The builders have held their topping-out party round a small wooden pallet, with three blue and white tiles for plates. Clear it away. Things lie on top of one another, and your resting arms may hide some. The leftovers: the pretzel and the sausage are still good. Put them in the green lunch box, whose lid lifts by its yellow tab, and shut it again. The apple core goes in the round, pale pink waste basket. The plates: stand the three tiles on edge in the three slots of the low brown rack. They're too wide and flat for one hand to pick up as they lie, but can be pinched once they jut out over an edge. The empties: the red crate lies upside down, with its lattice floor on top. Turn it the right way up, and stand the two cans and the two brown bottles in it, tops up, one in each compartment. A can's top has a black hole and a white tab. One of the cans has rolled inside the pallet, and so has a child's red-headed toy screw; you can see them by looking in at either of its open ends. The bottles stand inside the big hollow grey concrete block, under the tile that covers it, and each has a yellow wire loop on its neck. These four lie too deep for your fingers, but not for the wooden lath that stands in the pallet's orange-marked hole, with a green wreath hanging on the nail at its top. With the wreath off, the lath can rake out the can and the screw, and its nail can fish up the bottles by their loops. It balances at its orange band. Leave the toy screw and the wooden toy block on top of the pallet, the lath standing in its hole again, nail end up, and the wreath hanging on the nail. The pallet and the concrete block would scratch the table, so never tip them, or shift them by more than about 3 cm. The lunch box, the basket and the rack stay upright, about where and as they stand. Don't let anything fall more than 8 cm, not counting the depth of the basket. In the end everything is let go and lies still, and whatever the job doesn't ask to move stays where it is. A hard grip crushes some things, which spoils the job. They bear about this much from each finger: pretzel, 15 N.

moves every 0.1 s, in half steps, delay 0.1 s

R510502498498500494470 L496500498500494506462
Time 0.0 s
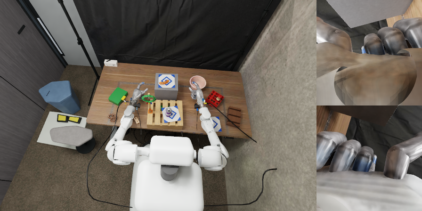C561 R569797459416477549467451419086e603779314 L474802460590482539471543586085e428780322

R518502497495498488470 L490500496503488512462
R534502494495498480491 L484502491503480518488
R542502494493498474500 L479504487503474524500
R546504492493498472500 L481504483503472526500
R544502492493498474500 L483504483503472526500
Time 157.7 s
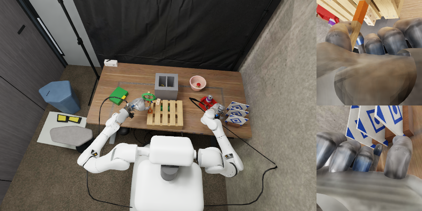C561 R631813401581556481484490402029e618772296 L484793412574567499502499600012e398758297

R468474504500490534500e504498494 L502468500
R466476504500490534500e506496500 L502470500
R464476506500492536500 L502470502
R466476504500494534500 L500470502
R468476504498496534500 L500470500
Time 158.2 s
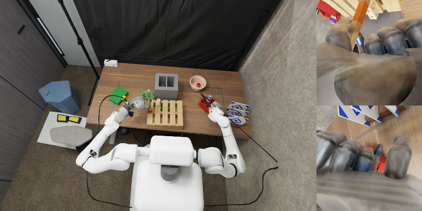C561 R618808401559579486498484401029e621768295 L485787412574567499503499600012e396756297

R464480502496496536500e534464506 L500470502
R462480502496496534500e542454504 L502470500
R466484498494498532500 L502470500502502500491
R456490496492498534500 L504472496502506500491
R456484498492500536500e525466511 L506472494500508500491
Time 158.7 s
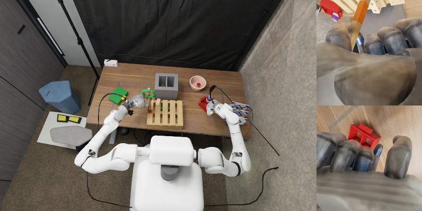C561 R607804400533593483507480402029e626763297 L485782411574567497504499600012e395755298

R452484498490500537500e530458509 L512472491502512500491
R458490496488502533500 L514472489502514500491
R450492494488500535500 L514480489502516500491
R450488496490500537500e516472507 L514484489502516500491
R450490496490500537500e522464503 L514486489502514500491
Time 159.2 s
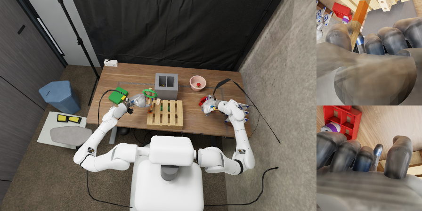C561 R590799399496597474518476405029e629758300 L489777407573567487518499598012e394753302

R456496494488502533500 L514488489502514500491
R450498492486500535500 L513488487500516500491
R446490497488500537500e502494510 L513488487500516500491
R446490497490500537500e504492508 L514486489502516500491
R450494494490500535500 L516486489502516498491
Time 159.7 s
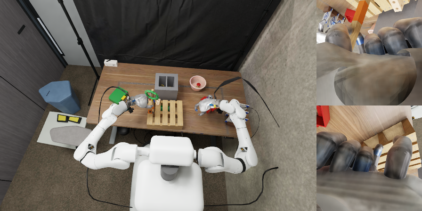C561 R576796397465587465527473407029e630756302 L492775402570567476532499595012e394752306

R446496493488500537500 L516486489502514498491
R444492495488500537500 L516486489500514500491
R444492495490498537500e489516513 L516486489500516500491
R444492495490498537500e487516513 L516486489502516500491
R446496495488498535500 L516486491502514498491
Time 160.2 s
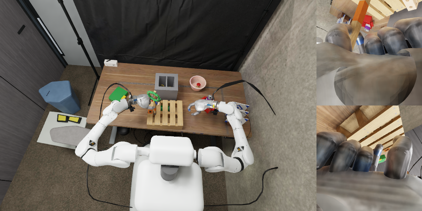C561 R561792396439567457537475410029e626761304 L496773398566567467545500589012e395752312

R442494495488498537500 L516484489502516498491
R442490495488498537500 L516486489502516498491
R442490495488498537500 L517484489502514498491
R440490495488496539500 L517484489500514498491
R440490493488496539500e467530518 L517484487500516498491
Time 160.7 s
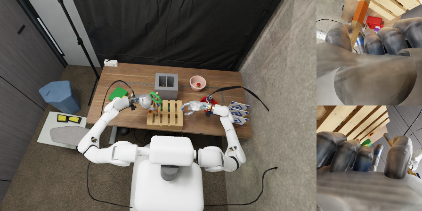C561 R546788394422537450546480414029e618770308 L500771394561567457557500582012e397753318

R442490495490496537500e467526518 L517484489502516498491
R442490495490494535500 L517484489502516498491
R438488495488494537500 L517484489502516498491
R440486495488494537500 L517484489502516498491
R440486495488494537500 L519484489500516498491
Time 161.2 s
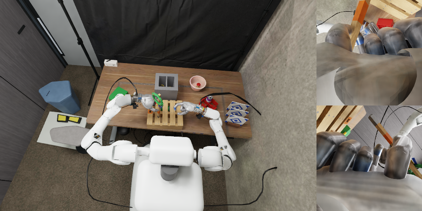C561 R532783393417505444555489417029e607777312 L503769390554567449568500573012e400755324

R444488497490494533500 L517486489500514498491
R462494498493496520500e473508519 L512488495502508498491
R470494497495496518500e483504519 L510488496502506500491
R472496497495496516500 L510490496500508500491
R468498496495496514500 L512490495500508498491
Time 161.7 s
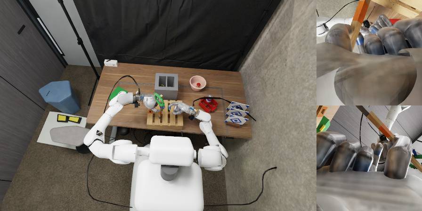C561 R523781393420485442559495419029e598781315 L506767388550567445574501567012e403756328

R476496497497496514500 L510492498500506498491
R480496497499498512500 L508492498
R482498499498498508500e491500512 L508492496502506498491
R484496499496498508500e495498512 L510492494502508498491
R482500499496498506500 L510490494500508498491
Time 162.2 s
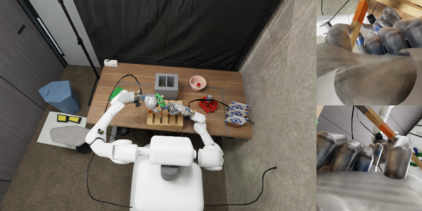C561 R519779392423476442560499420029e593782317 L507767386547567442578500563012e404756331

R482498497498498508500 L510490496500508498491
R488498499500498506500 L508492498
R494500500 L506492500
L502494502
L502494502
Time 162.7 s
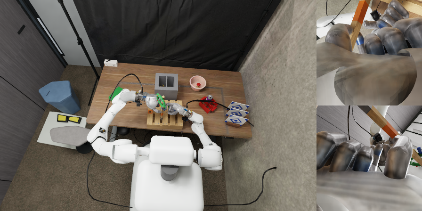C561 R517779392424473441561500421029e591783318 L508766385545567441579500561012e405757333

L502496500
L502496500
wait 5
R488500491498504500510
R475500481498508502510
R481502481498504502505
R483502483500502500500
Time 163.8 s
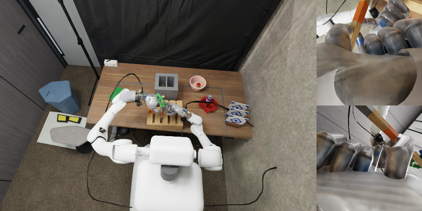C561 R514779390422472444559500419038e591784315 L508766385546567441579500561012e406757333

R481500485500504500500
R483500483500504502500
R485502485498504500500
R485500489
R489500488500504500500
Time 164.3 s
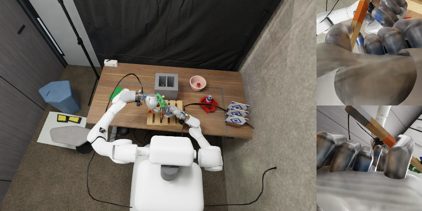C561 R509779387420472446556500417038e591785310 L508766385546567441579500561012e406757333

R489502488
R489500488498504502500
R492498492
R496500494
hold
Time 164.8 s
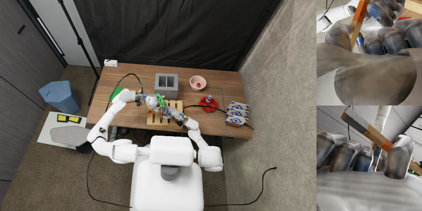C561 R508779385419471448554500416038e591786307 L508766385546567441579500561012e406757333

hold
hold
R500500500500500500461
R500500500500500500461
R500500500500500500491
R500500500500500500491
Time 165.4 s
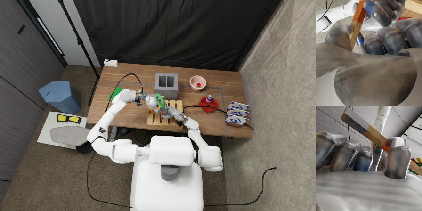C561 R508779385419471448554500416012e591786307 L508766385546567441579500561012e406757333

R500500500500500500491
hold
hold
hold
hold
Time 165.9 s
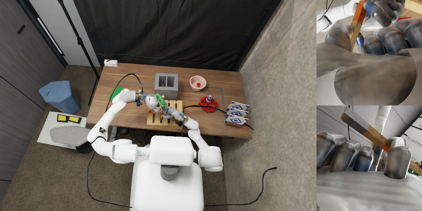C561 R508779385419471448554500416012e591786307 L508766385546567441579500561012e406757333

hold
hold
hold
hold
hold
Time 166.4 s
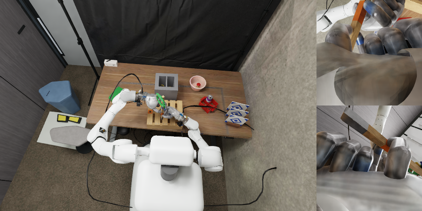C561 R508779385419471448554500416012e591786307 L508766385546567441579500561012e406757333

hold
hold
hold
hold
hold
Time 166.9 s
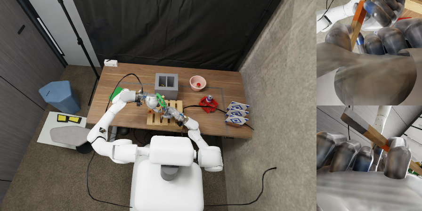C561 R508779385419471448554500416012e591786307 L508766385546567441579500561012e406757333

hold
hold
hold
hold
hold
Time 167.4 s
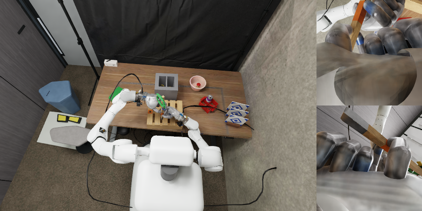C561 R508779385419471448554500416012e591786307 L508766385546567441579500561012e406757333

hold
hold
hold
hold
hold
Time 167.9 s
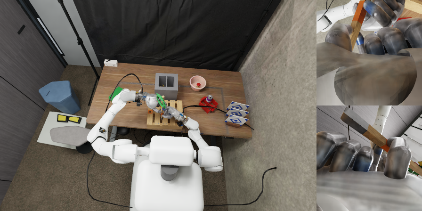C561 R508779385419471448554500416012e591786307 L508766385546567441579500561012e406757333

hold
hold
hold
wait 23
L500500500500500500530
L500500500500500500530
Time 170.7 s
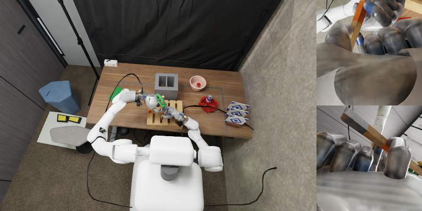C561 R508779385419471448554500416012e591786307 L508766385546567441579500561015e406757333

L500500500500500500522
hold
hold
hold
hold
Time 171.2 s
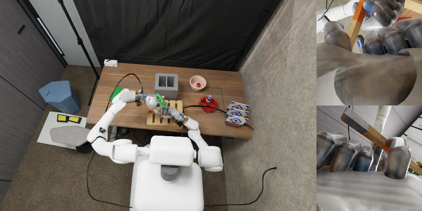C561 R507779385419471448554500416012e591786307 L508766385546567441579500561037e406757333

hold
hold
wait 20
L491486512500500500506
L481472525500500500506
L472460539500494496500
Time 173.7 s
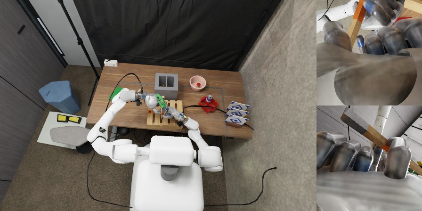C561 R508779385419471448554500416012e591786307 L506762388546566441579499561041e405756332

L468452544502490494500
L475472529501482488500
L487490515501474482500
L492508498499472480500e468502427
L492512492497474480500e472502423
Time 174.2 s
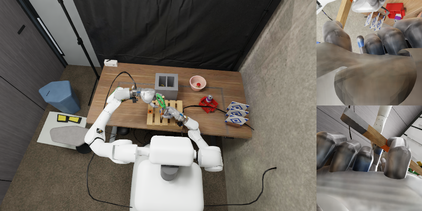C561 R508779385419471448554500416012e591786306 L502755394567558453565487575041e402756325

R500500502500506500491 L492514490497474482500
R500502504500510500491 L494512492497474480500
R502502502500518500491 L491508488499474478500
R502500504500524500491 L489504488499474478500
R502498502500526502491 L487496483501476476500
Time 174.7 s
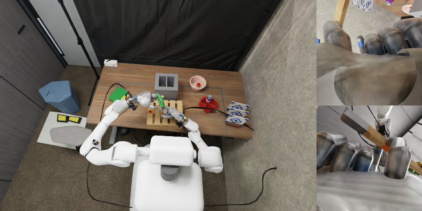C561 R507780387412472461541500409012e590787300 L500755394586543472541475588041e400759308

R502500504500526502491 L487490481503478474500
R504500504500526502491 L485488481505478474500
R504498506500526502491 L485488483505478474500
R504498504500526502491 L485486483505478472500
R504500504500526502491 L485484485503476472500
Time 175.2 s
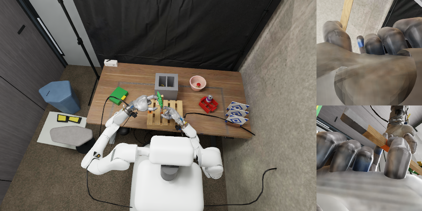C561 R507781388406472479521500402012e586788290 L497751391596526490519464591041e404765292

R504502506500528502491 L485480483503476472500
R504500506500528502491 L485478481503476472500
R506498506500526504491 L485474479503476472500
R506500506498526502491 L487472479501478472500
R504500506498524502491 L489468477499480474500
